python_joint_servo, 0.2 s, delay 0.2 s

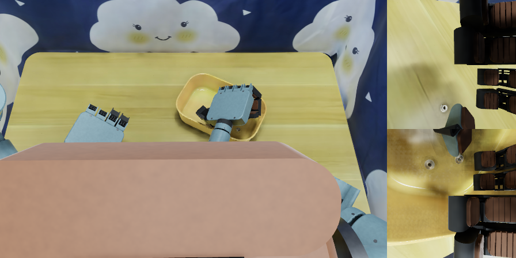R joints 137 -119 -148 -27 -66 72 70, 470 -157 21, -7 -43 -90, -75 62 -23, 19, tips -72 -79 102, -72 -107 109, -50 -117 107, -14 -82 62, 5 -92 54. L joints 3 101 -143 124 7 -118 84, 359 185 83, 16 30 -94, 99 -2 16, 20, tips -72 82 100, -70 108 105, -48 121 106, -12 82 60, 8 91 52. Camera 8 -14 846, 44 -2 -90, -1 -100 1
right.servo_j([2.394, -2.075, -2.576, -0.476, -1.157, 1.253, 1.213])
right.gripper.move(0.019)
right.move_thumb(-0.072, -0.079, 0.102)
right.move_index(-0.072, -0.107, 0.109)
right.move_middle(-0.050, -0.117, 0.107)
right.move_ring(-0.014, -0.082, 0.062)
right.move_little(0.005, -0.092, 0.054)
left.servo_j([0.049, 1.769, -2.492, 2.169, 0.126, -2.057, 1.467])
left.gripper.move(0.020)
left.move_thumb(-0.072, 0.082, 0.100)
left.move_index(-0.070, 0.108, 0.105)
left.move_middle(-0.048, 0.121, 0.106)
left.move_ring(-0.012, 0.082, 0.060)
left.move_little(0.008, 0.091, 0.052)

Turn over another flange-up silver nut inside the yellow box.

right.servo_j([2.380, -2.065, -2.570, -0.505, -1.162, 1.256, 1.199])
right.move_thumb(-0.072, -0.080, 0.102)
right.move_middle(-0.049, -0.117, 0.107)
right.move_ring(-0.014, -0.081, 0.062)
right.move_little(0.005, -0.092, 0.053)
left.gripper.move(0.021)
left.move_thumb(-0.071, 0.083, 0.100)
left.move_index(-0.069, 0.108, 0.105)
